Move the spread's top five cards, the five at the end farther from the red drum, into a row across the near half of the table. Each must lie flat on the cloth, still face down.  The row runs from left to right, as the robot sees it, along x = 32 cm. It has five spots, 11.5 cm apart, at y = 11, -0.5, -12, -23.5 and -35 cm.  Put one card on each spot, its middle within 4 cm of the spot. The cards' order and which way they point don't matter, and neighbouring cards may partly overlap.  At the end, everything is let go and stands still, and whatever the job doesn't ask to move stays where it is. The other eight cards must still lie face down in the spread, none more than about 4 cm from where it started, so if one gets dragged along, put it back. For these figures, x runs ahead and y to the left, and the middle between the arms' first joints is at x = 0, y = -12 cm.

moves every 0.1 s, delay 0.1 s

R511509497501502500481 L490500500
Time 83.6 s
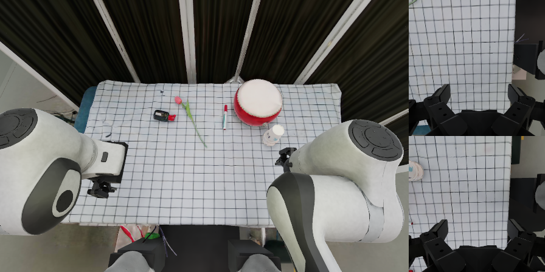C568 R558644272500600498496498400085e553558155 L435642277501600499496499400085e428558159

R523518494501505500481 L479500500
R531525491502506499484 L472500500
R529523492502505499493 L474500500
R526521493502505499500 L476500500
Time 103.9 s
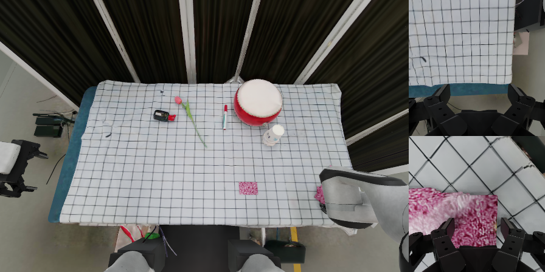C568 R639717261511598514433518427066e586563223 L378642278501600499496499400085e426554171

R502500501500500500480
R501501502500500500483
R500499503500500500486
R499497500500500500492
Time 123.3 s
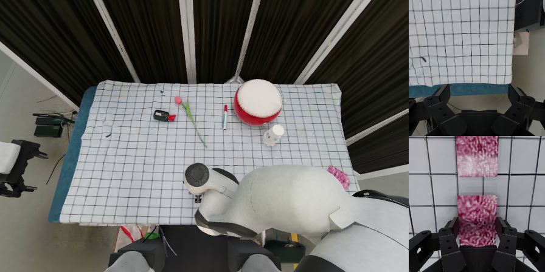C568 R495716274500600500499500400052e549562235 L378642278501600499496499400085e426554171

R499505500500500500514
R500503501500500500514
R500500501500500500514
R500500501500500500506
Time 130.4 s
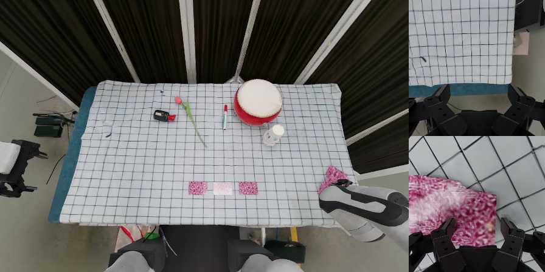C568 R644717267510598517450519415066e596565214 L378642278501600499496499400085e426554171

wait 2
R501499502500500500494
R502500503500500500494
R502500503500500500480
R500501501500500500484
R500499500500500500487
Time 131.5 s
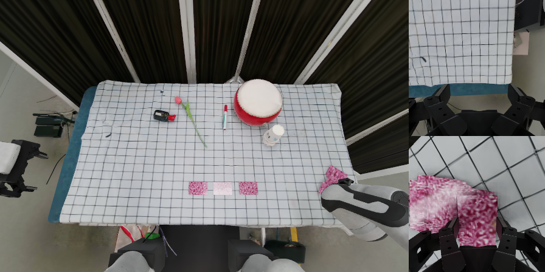C568 R644713268510598517451520415052e595563213 L378642278501600499496499400085e426554171

R468491498500489501490
R466497496500489501490
R484497497500494500490
R487497500500495500490
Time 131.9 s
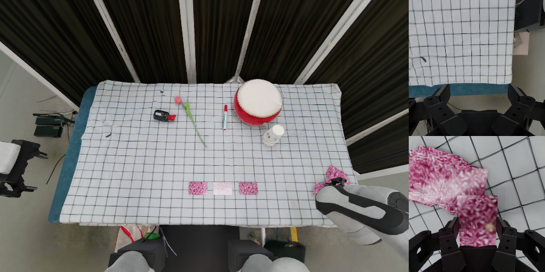C568 R634709268508598518462519409052e588559209 L378642278501600499496499400085e426554171

R485499501500495500490
R483499499500495500490
R487497500501496500490
R491498500501496500490
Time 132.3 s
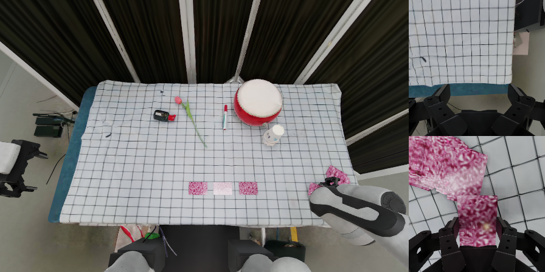C568 R628709268506598518469519407052e586558208 L378642278501600499496499400085e426554171

R493499499500497500490
R492499500500498500490
R492498501500498500490
R493499500500497500490
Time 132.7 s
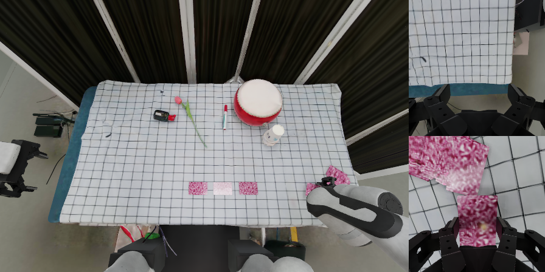C568 R624708269506598519473520406052e584557207 L378642278501600499496499400085e426554171

R494500499
R497500499
hold
hold
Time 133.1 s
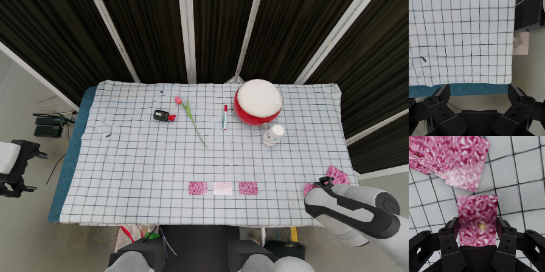C568 R623708268505598519476520405052e584557207 L378642278501600499496499400085e426554171

hold
hold
hold
R485499500500499500490
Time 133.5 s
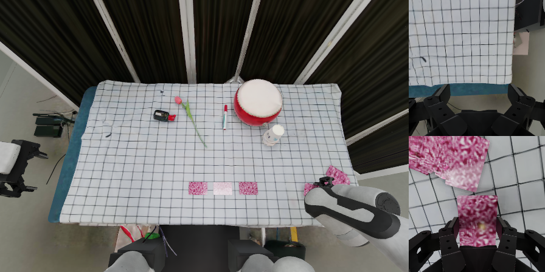C568 R623708268505598519475520405052e583556207 L378642278501600499496499400085e426554171

R470500501499498500490
R461500501498498500490
R463499502
R466499502499499500490
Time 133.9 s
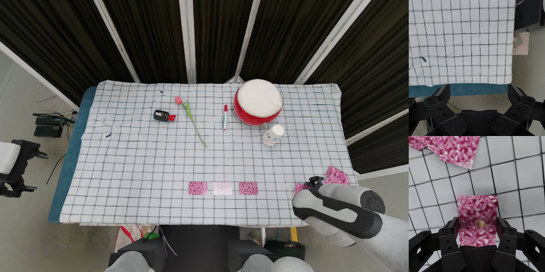C568 R611708269504598518478518404052e578555208 L378642278501600499496499400085e426554171

R465500501499498500490
R465500501498498500490
R465499502
R465499501498499500490
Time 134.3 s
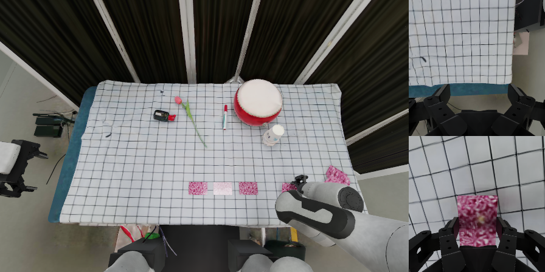C568 R596708269504599516480516403052e570553210 L378642278501600499496499400085e426554171

R465499501
R465499501499499501490
R465499502499498501490
R464499502499498501490
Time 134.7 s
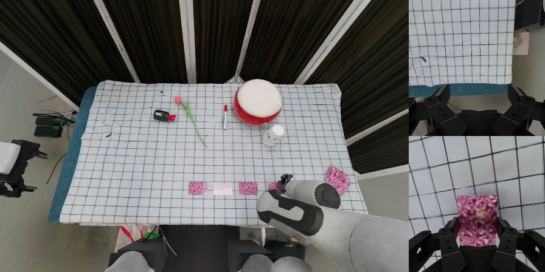C568 R581708270504599514482514403052e561552211 L378642278501600499496499400085e426554171

R463498502498498501490
R464499502
R465500502498499500490
R464500502499498500490
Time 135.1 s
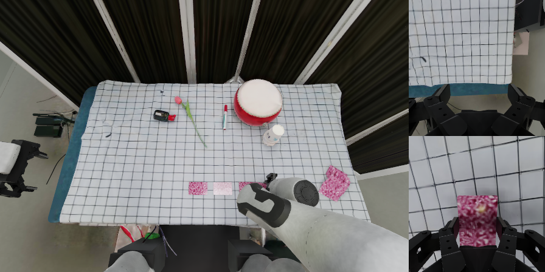C568 R567708270502599512485512402052e550552211 L378642278501600499496499400085e426554171

R464500501498498500490e475502495
R464500502e474502494
R463500503498499501490
R463500503499498501490
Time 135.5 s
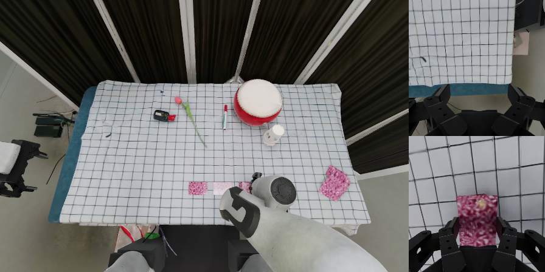C568 R552708271502600510488510401052e541553209 L378642278501600499496499400085e426554171

R464500501498498501490
R464500502
R463500503498499500490
R463500503498498500490
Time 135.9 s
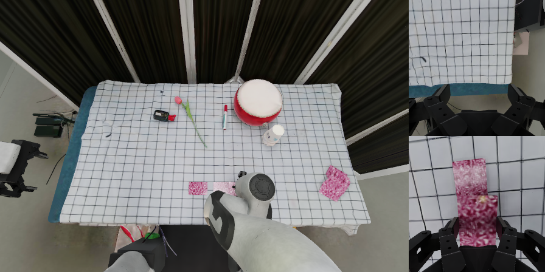C568 R537708271501600508490508401052e535554206 L378642278501600499496499400085e426554171

R464500502
R464500503499499500490
R464501502498498500490
R464501502
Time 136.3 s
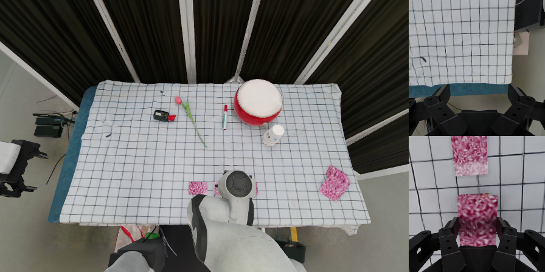C568 R522709272501600506493506400052e527556203 L378642278501600499496499400085e426554171

R463500503498499501490
R463501502
R463501503498498501490e476510490
R464501503e475511489
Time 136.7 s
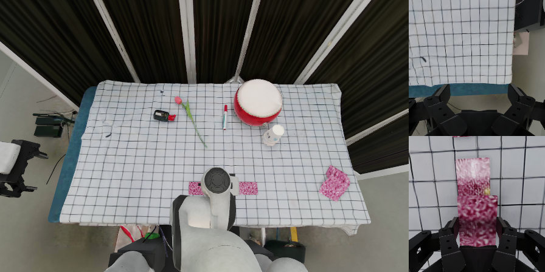C568 R508709272500600503495503400052e520558201 L378642278501600499496499400085e426554171

R462501502498498500490
R463501502
R463500503498499500490
R463501503
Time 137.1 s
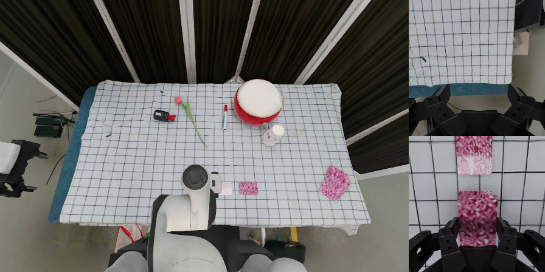C568 R493710273500600501498501400052e511563197 L378642278501600499496499400085e426554171

R463502502
R464503502
R478501502
R481503503
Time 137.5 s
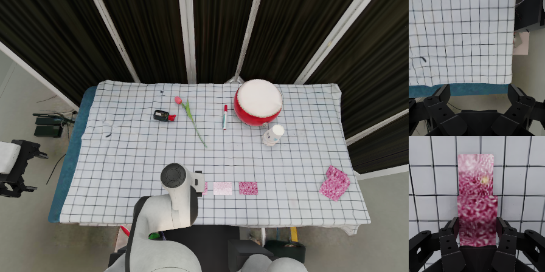C568 R479711273501600501499501400052e504567195 L378642278501600499496499400085e426554171

R481504502
R476506502
R480505501
R486503502
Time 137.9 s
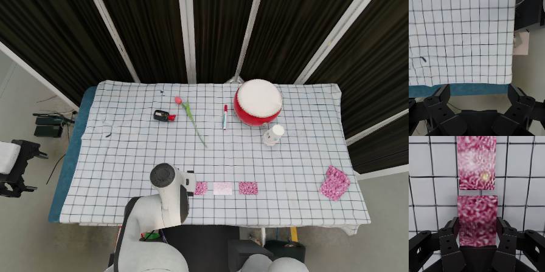C568 R472713274501600501498501400052e500571195 L378642278501600499496499400085e426554171

R490500502
R492503501
R494505501
R493506501
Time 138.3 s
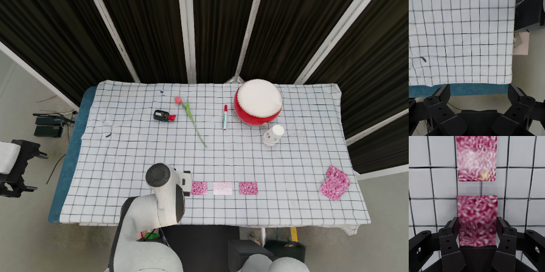C568 R469715274501600500498500400052e498573195 L378642278501600499496499400085e426554171

R493504502
R494503502
R495504502
R497502502500499501514
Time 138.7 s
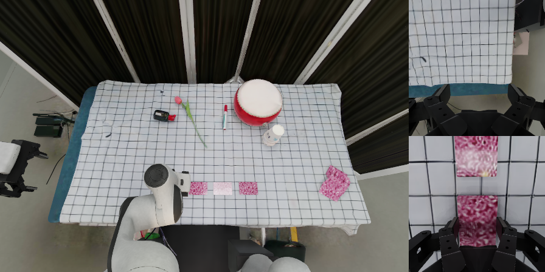C568 R467717274501600500498500400052e496575195 L378642278501600499496499400085e426554171

R497500501500499501514
R497498501500500501514e498501496
R497497501500500501506e498501496
R497498501
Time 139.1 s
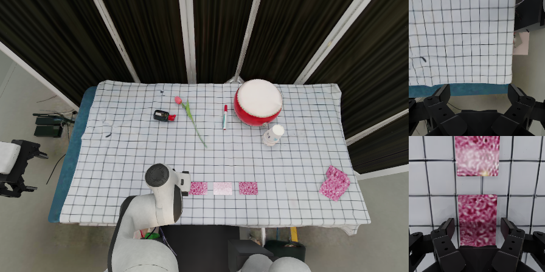C568 R467718274500600500499500400067e495576195 L378642278501600499496499400085e426554171

R498499500
hold
hold
R501493500
R503486500
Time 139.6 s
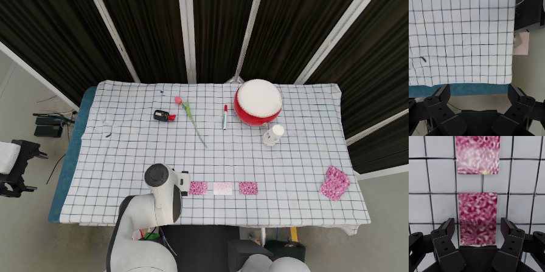C568 R466717274500600500499500400066e496575194 L378642278501600499496499400085e426554171

R514480499
R526480497
R536487497501501499500
R536492498
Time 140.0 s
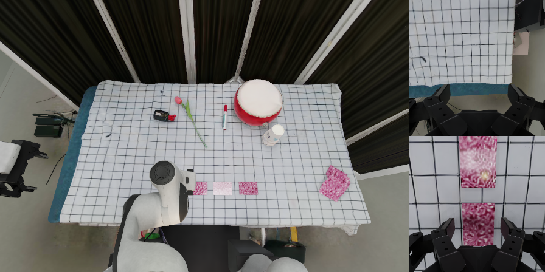C568 R474711274500600500498500400066e501570194 L378642278501600499496499400085e426554171

R534496497501501500500
R534496498501503500500
R535496499502503500500e514490499
R535498498502503500500
